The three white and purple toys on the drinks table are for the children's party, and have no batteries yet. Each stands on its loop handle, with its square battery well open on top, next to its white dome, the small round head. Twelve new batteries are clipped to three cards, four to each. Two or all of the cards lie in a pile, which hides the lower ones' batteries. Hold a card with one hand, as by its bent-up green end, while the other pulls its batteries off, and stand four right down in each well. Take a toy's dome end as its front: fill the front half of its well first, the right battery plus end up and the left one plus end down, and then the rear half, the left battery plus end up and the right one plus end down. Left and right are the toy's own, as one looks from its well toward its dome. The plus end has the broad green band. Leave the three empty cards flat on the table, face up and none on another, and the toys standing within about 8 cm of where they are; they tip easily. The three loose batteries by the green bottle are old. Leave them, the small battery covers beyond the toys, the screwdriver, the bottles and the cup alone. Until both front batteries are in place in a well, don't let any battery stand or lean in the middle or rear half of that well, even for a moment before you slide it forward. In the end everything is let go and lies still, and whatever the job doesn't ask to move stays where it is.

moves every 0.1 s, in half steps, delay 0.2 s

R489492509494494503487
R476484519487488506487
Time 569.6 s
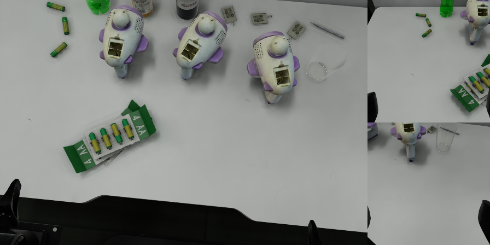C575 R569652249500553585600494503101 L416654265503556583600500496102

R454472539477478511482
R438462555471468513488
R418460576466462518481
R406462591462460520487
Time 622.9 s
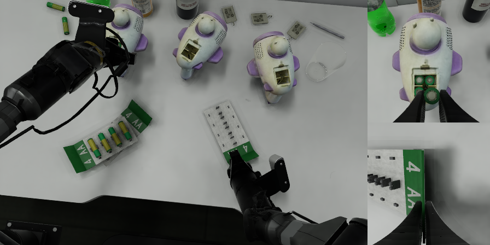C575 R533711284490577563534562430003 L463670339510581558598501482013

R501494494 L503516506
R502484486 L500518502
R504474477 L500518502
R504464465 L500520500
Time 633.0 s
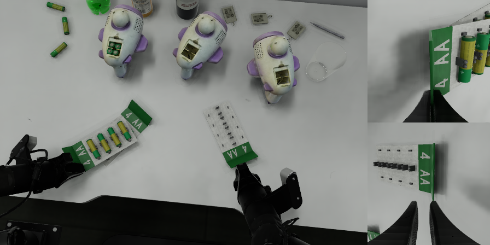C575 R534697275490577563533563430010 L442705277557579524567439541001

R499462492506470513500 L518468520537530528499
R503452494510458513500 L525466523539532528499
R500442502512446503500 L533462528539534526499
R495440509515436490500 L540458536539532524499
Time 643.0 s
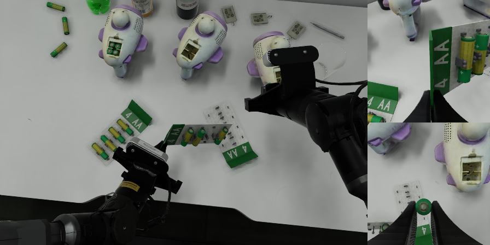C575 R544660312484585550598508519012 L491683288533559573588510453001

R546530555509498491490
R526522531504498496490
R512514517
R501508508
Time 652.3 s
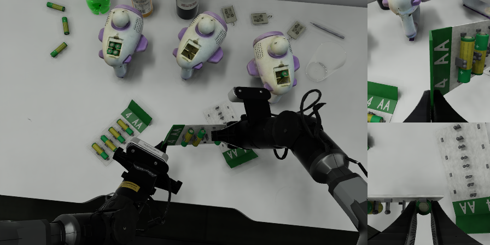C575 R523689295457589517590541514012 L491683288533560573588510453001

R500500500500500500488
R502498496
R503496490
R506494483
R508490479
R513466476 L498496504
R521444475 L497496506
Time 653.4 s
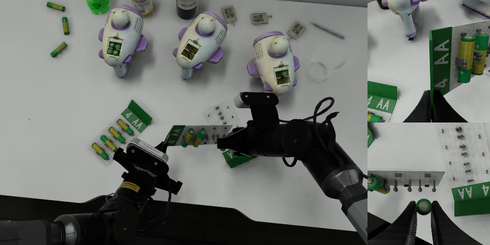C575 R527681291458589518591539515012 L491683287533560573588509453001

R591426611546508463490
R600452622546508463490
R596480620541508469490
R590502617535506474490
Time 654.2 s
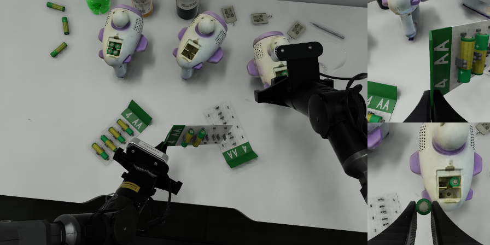C575 R550670320487584553598503519012 L491683288533560573588509453001

R510486517506500497490
R508484513506502499490
R507484511506502499490
R505486511506502501490
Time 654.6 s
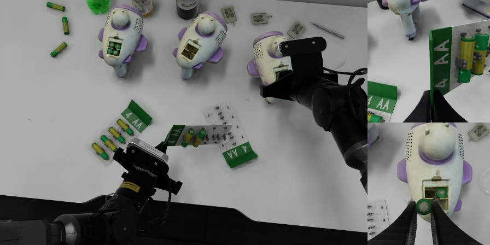C575 R553672323489583554598501520012 L491683288533560573588509453001

R505488509
R505490506
R502494502
R500496500
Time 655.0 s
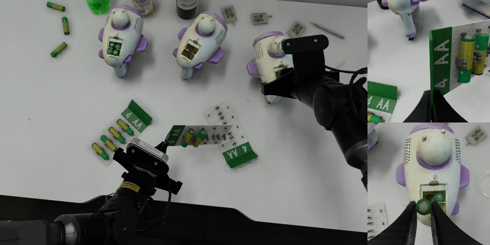C575 R554671324489582556598500519012 L491683288533560573588509453001

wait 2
R499498506500500500504
R497500512
R496502517
R494510519
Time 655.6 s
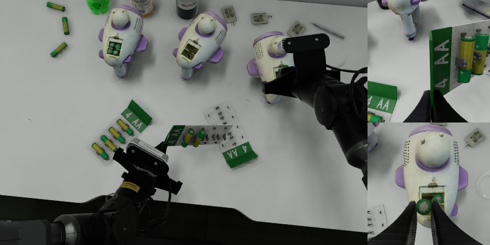C575 R554670325489582557598500519012 L491683288533560573588509453001

R495516511
R494518505
R496520498
R496522498
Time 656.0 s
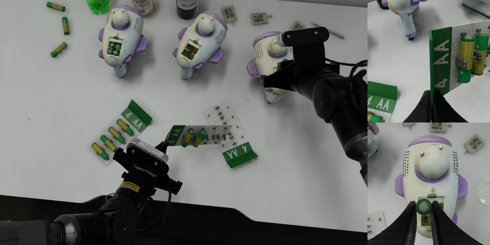C575 R553670328489581557598500519013 L491683288533560573588509453001

R498526498
R498532496
R499536494
R499534492
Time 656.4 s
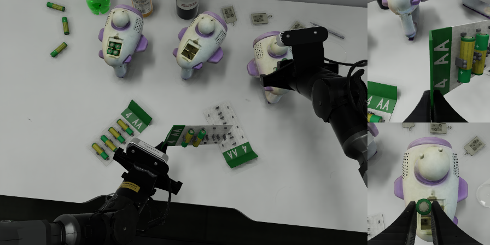C575 R553670328489581558598500519013 L491683288533560573588509453001

R501536492
R501540494
R501544494
R499544494
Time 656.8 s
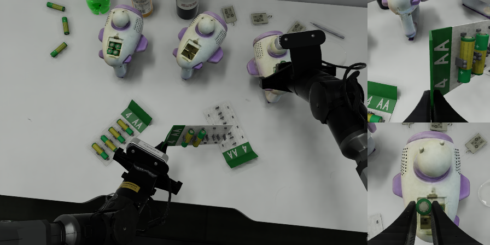C575 R553673328489581558598500519013 L491683288533560573588509453001

R499536494
R499526494
R499520494
R499518492
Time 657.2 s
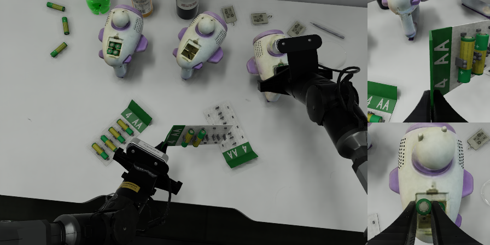C575 R553677328489581558598500519013 L491683288533560573588509453001

R499516494
R501516494
R499514494
R499510494
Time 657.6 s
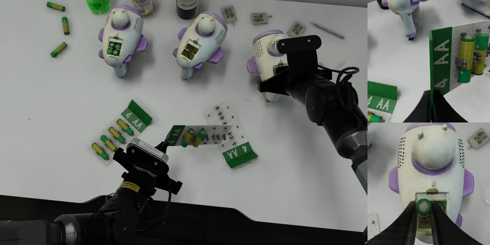C575 R553678328489581558598500519013 L491683288533560573588509453001

R500506496
R500504496
R500504496
R500504496
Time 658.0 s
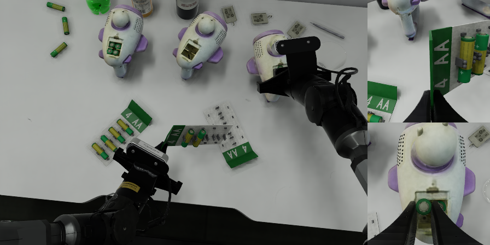C575 R553679328489581557598500519013 L491683288533560573588509453001

R500504496
R500502498
hold
hold
R500500498500500500514
R500500498500500500507
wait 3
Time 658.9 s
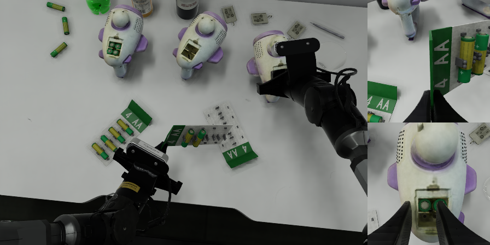C575 R553680327489582556598500519021 L491683288533560573588509453001

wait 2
R498482496
R497468492
R483450476496500502500
R470432463493500507500
R439430442484498516500
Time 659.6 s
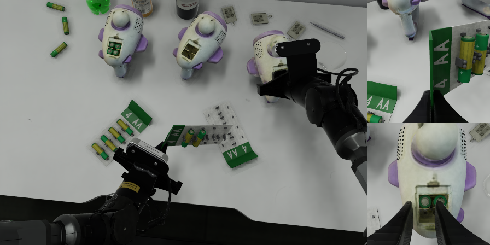C575 R553679326489583555598501518020 L491683288533560573588509453001

R415436427476496523500
R396458413469496528500
R387474408465496530500
R385492408465496530500
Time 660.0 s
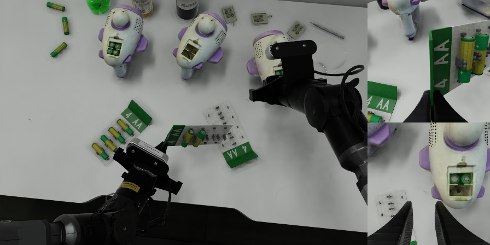C575 R544670316482587546598510519020 L491683288533560573588509453001

R386504412465498532500
R397516423469498530500
R409528428473498525500
R433534445480498516500
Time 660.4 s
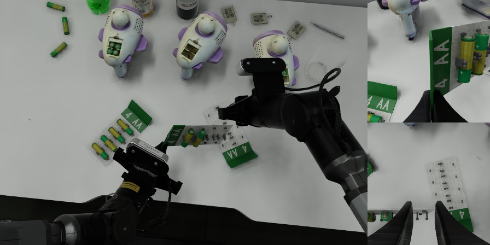C575 R526669302467590528594530517020 L491683288533560573588509453001

R451538461487498510500
R472528483494500505500
R485514496
R492504501
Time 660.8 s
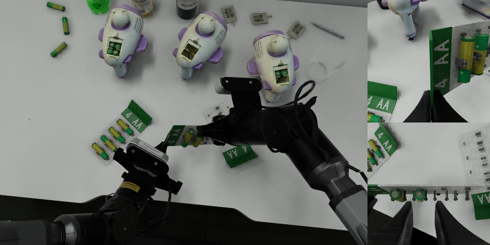C575 R516674293459589517591539514020 L491683288533560573588509453001

R494502503
R494502503
R494502503
R496502500
hold
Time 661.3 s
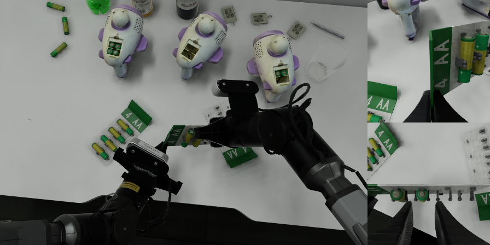C575 R515675293458589517591540514020 L491683288533560573588509453001

hold
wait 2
R494514501
R486526504
R484534502
